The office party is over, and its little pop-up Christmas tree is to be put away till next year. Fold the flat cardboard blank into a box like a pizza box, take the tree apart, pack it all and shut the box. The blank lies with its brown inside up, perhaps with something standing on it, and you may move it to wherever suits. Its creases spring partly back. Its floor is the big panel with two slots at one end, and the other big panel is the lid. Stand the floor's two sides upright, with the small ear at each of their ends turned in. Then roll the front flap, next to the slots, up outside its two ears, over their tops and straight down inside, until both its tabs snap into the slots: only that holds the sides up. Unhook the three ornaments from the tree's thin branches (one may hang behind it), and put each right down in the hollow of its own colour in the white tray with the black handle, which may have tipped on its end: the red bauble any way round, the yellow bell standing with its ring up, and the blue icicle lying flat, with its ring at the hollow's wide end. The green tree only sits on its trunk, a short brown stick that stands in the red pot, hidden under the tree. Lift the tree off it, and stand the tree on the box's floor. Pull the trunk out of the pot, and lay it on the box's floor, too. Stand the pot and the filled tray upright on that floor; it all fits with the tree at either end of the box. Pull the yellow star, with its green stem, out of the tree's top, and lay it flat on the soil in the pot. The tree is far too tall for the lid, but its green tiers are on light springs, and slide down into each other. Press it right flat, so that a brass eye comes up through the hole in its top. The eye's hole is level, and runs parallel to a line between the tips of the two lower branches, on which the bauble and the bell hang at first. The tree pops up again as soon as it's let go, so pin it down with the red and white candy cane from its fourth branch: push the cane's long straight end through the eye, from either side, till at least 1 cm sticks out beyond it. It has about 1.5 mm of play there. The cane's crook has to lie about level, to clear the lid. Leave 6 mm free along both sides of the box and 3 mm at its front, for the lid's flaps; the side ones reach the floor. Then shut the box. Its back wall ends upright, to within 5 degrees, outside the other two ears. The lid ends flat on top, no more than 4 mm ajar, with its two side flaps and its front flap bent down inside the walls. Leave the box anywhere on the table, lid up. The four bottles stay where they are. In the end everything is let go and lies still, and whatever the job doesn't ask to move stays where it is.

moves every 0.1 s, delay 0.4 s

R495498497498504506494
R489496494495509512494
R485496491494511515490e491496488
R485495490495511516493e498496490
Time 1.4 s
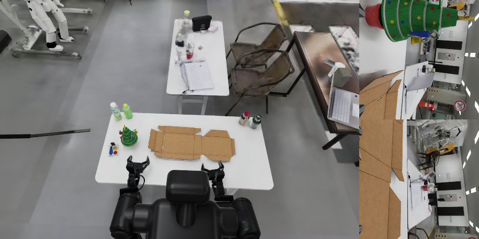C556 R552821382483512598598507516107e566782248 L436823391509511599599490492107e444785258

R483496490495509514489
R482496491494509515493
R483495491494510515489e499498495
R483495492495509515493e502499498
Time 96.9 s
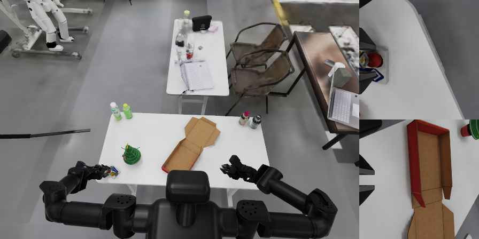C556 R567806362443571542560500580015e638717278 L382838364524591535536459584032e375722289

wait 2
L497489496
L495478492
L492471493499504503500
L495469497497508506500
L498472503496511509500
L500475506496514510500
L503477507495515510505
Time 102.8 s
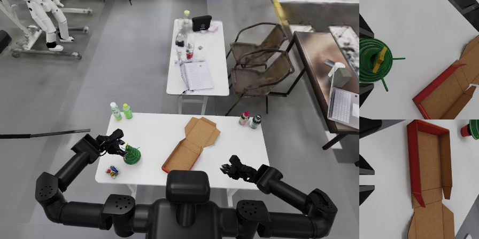C556 R567806362443571542560500580015e638717278 L419793386551582525543500410064e375717293

L503506502
L504506503
L504506502
L502504502500500500460
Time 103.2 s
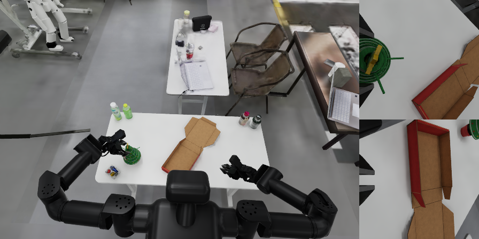C556 R567806362443571542560500580015e638717278 L420796386551582525543500410064e376718295

L500502501500500500460
L500500501500500500467
L500500500500500500479
L500500500500500500479
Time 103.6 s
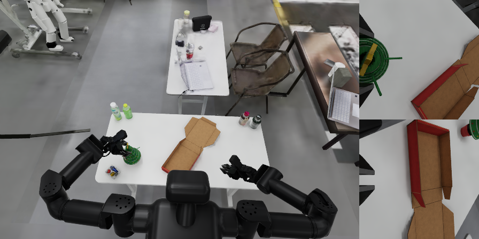C556 R567806362443571542560500580015e638717278 L422798387552582525543500410053e376719296

L500500500500500500479
hold
hold
hold
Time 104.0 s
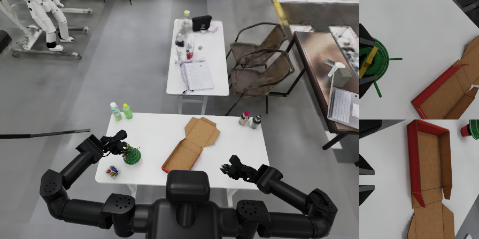C556 R567806362443571542560500580015e638717278 L422798387552582525543500410041e376719296

hold
L500492500
L500484500
L499478501
L499476503
L501473503
L503471503501499500490
L516478505502495500490
L530488506502491500490
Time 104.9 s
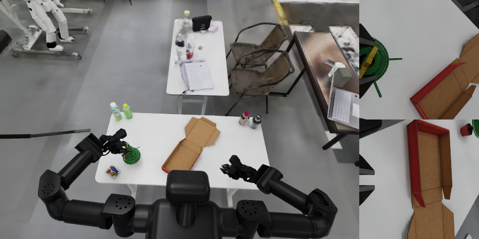C556 R567806362443571542560500580015e638717278 L422792386552582524543499410041e376718295

L533493504501493500490
L534496504501493500490
L534498506501491500490
L539499505501492500490
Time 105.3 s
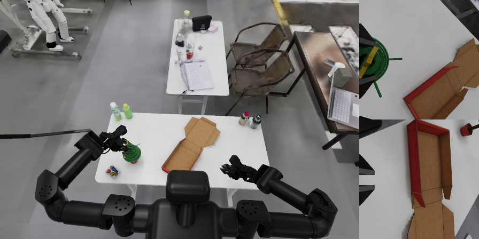C556 R567806362443571542560500580015e638717278 L427786387549582528551500414041e376716295

L525498505501495500490
L525498504501495500490
L529500506501491500490
L540500505501492499490
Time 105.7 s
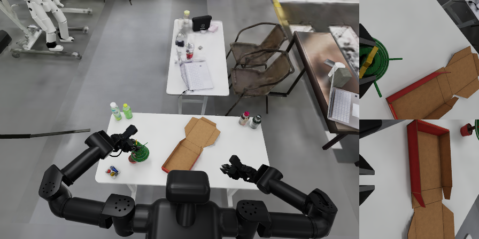C556 R567806362443571542560500580015e638717278 L441786388544583534561500421041e378718301

L525499504501496500490
L525500503501495500490
L530501505501491500490
L539502504500492499490
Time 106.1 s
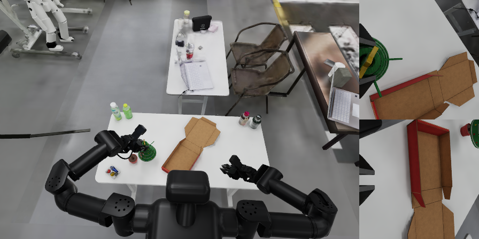C556 R567806362443571542560500580015e638717278 L452787390540582540570500429041e381721307

L524500504500495499490
L525501504500494499490
L529502505501491500490
L540503503500491499490
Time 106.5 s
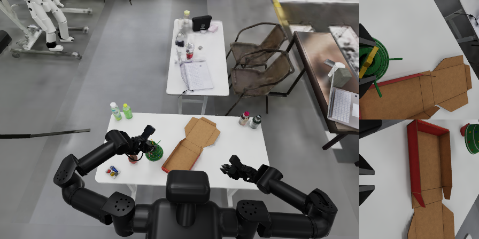C556 R567806362443571542560500580015e638717278 L464788390535583544577501436041e385726315

L525502502500495500490
L525503502500495499490
L529505505500491500490
L539507502500491499490
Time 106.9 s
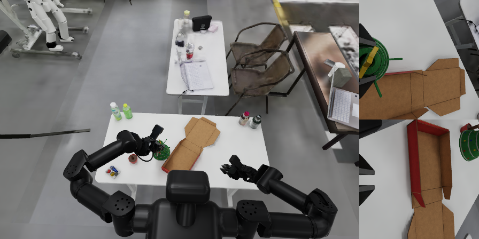C556 R567806362443571542560500580015e638717278 L475789392530582548584501446041e391730322

L526504501500495499490
L524505500499494500490
L528507505500491501490
L537509501500492499490e532523513
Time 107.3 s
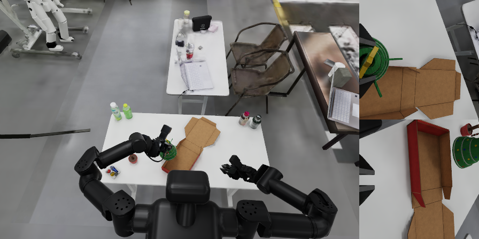C556 R567806362443571542560500580015e638717278 L487791393525582552590501456041e399736329

L524507500500494499490e522517507
L520505501500495499490
L517503503500495500490
L519504501500496500490
